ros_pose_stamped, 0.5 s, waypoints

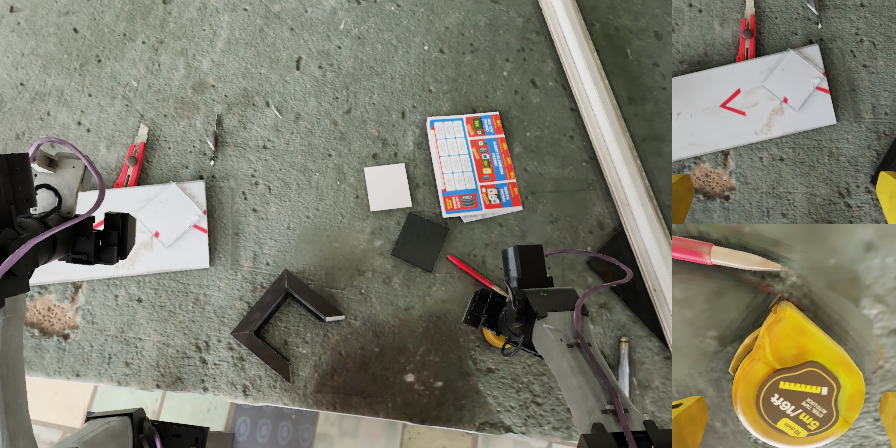R 262 -271 40, 7 -4 -100, -29 -96 2, 88. L 278 359 303, 47 2 -88, 2 -100 -1, 94. Camera 59 -7 1053, 33 4 -94, 13 -99 0
right_pose: {position: {x: 0.2619, y: -0.2708, z: 0.0397}, orientation: {x: 0.988, y: -0.149, z: 0.040, w: 0.014}}
right_gripper: {position: 0.0883}
left_pose: {position: {x: 0.2784, y: 0.3594, z: 0.3033}, orientation: {x: -0.970, y: -0.008, z: -0.244, w: 0.009}}
left_gripper: {position: 0.0944}

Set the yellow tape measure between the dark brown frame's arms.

right_pose: {position: {x: 0.2649, y: -0.2729, z: 0.0349}, orientation: {x: 0.988, y: -0.145, z: 0.043, w: 0.011}}
right_gripper: {position: 0.0872}
